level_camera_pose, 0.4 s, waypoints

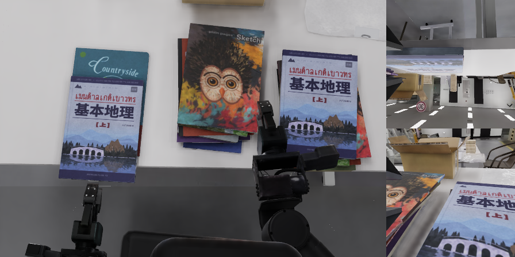R 160 1037 270, -8 50 86, 5 87 -49, 37. L -234 1116 97, 7 17 98, 1 -99 17, 36. Camera 1152, 0 98 22, 100 0 0
R540759318492550586505587451037 L442779274507517598501401517036

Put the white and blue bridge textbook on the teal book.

L442779287506517598501401517037
